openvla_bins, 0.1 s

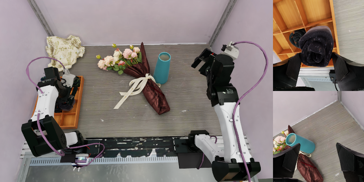R 320 -132 773, 21 -68 70, 90 41 12, 86. L -399 55 934, -9 17 98, 96 28 4, 67. Camera 953, -1 -49 -87

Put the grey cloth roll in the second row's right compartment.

128 128 128 128 128 128 255 128 129 130 128 128 128 79
